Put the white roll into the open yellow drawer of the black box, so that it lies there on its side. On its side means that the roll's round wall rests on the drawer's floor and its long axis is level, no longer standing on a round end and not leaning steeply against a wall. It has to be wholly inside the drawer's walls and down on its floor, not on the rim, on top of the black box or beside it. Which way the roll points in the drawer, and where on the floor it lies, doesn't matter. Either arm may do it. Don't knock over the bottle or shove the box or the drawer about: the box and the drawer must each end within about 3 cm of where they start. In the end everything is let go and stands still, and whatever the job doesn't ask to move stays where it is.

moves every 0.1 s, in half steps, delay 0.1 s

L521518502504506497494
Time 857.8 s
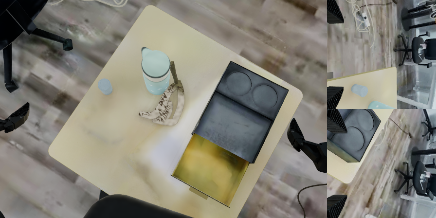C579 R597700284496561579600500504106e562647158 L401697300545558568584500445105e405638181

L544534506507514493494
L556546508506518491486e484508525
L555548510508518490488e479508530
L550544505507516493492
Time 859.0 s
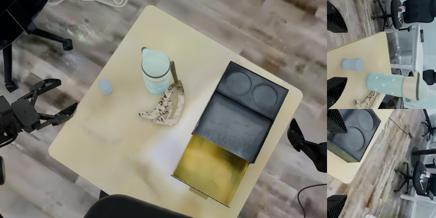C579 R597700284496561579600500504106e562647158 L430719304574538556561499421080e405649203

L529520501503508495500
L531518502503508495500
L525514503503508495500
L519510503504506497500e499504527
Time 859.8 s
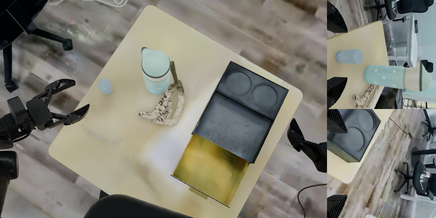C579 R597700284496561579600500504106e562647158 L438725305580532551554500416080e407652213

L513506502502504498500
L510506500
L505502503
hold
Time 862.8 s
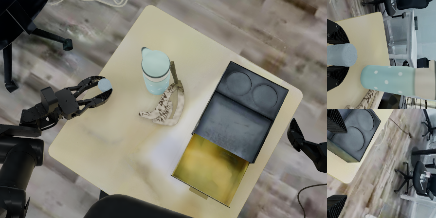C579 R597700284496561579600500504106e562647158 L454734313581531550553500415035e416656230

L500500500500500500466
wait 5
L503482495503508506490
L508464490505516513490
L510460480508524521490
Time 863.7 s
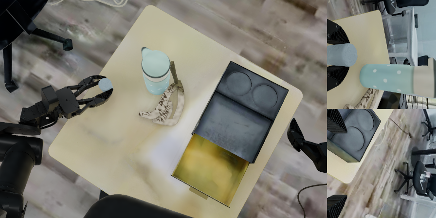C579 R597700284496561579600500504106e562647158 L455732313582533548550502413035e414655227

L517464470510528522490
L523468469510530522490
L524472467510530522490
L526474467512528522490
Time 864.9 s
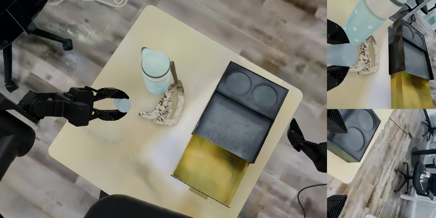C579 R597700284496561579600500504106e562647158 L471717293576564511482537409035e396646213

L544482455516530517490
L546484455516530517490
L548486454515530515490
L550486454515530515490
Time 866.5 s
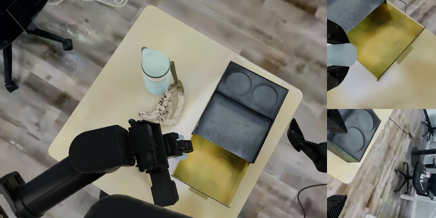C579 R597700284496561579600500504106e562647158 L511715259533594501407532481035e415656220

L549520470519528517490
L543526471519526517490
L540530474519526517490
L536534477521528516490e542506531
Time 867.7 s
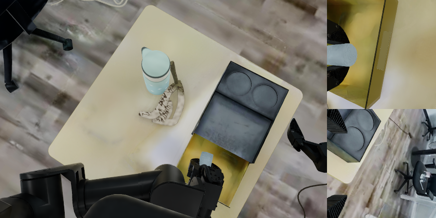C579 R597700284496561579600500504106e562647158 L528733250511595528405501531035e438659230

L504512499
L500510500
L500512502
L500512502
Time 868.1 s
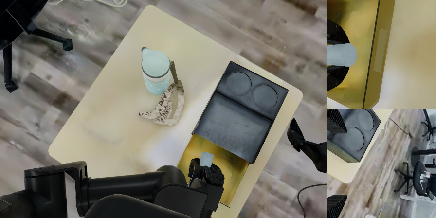C579 R597700284496561579600500504106e562647158 L529736250510595529405500532035e439659231

L502512500e503498518
L502512500e504498520
L498512502
L498508500
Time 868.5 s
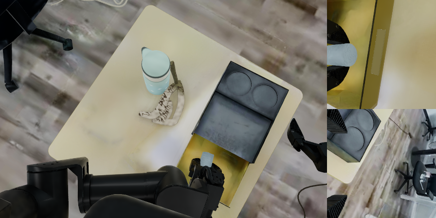C579 R597700284496561579600500504106e562647158 L530738250510595530405500532035e440659233

hold
hold
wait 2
L500500500500500500521
L500500500500500500521
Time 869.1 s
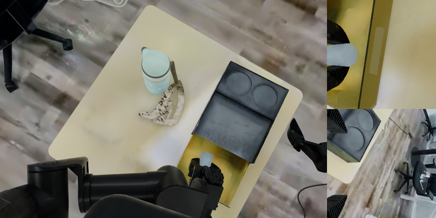C579 R597700284496561579600500504106e562647158 L529739250510595530405500532036e440659233

L500500500500500500518
L500500500498500500507
hold
hold
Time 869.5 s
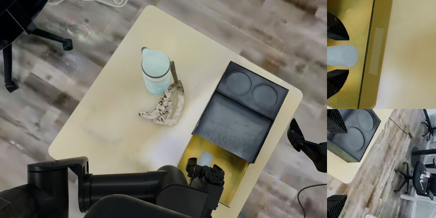C579 R597700284496561579600500504106e562647158 L529739250510595529405500532054e440659233

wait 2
L498472498
L497446494
L500420490
L497406486
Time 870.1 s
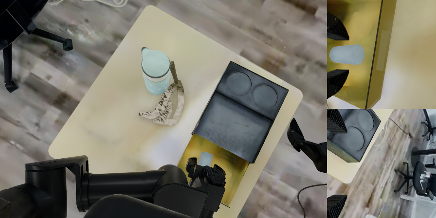C579 R597700284496561579600500504106e562647158 L529731250509595529405499532054e439659234

L502408487
L502418489
L501456494
L503486495
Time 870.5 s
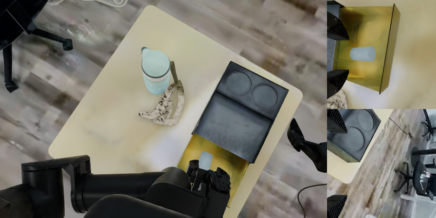C579 R597700284496561579600500504106e562647158 L528715248509595529405500532054e438659234

hold
hold
hold
hold
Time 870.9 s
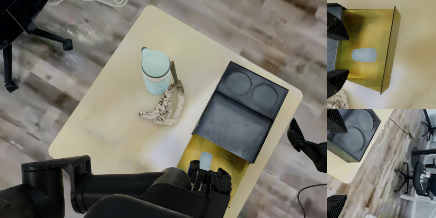C579 R597700284496561579600500504106e562647158 L528714248510595529405500532054e438659234

hold
hold
hold
hold
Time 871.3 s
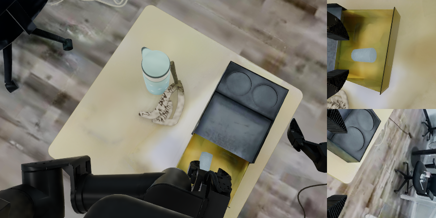C579 R597700284496561579600500504106e562647158 L528714247510595529405500532054e438659234

hold
hold
hold
hold
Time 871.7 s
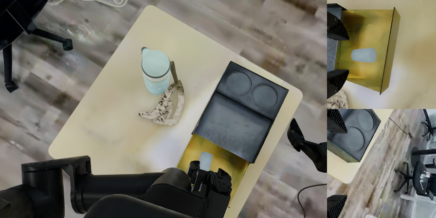C579 R597700284496561579600500504106e562647158 L528714247510595529405500532054e438659234

done
